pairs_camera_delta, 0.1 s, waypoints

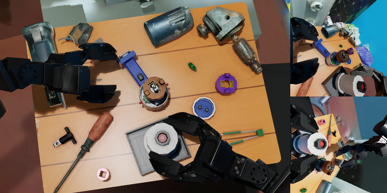R 27 90 910, -79 -26 56, 41 -90 17, 65. L -70 -55 955, 70 -5 71, -5 99 11, 57. Camera 1016, 0 -19 -98

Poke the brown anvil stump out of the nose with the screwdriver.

R: position x=+0 y=+7 z=+30 rotation rx=-0.1 ry=-0.4 rz=+0.2 grip=-13 | L: position x=-5 y=+19 z=-3 rotation rx=-3.0 ry=+2.3 rz=-13.3 grip=-4
